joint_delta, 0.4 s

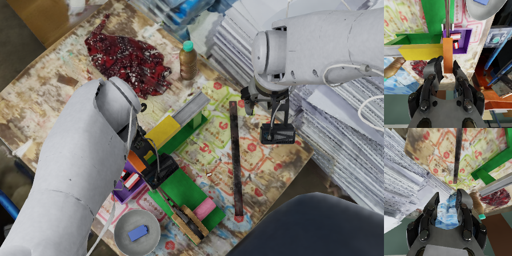R joints 65 -79 -96 -112 -68 -20 -26, 362 -312 183, 0 0 -100, 63 78 0, 38. L joints -34 -98 49 -64 97 -42 49, 461 -8 195, -1 0 -100, -7 100 0, 20. Camera 205 23 998, 25 -21 -95, -64 -77 0

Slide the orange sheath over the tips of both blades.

R500500500500500500500501 L500501500498499500498521
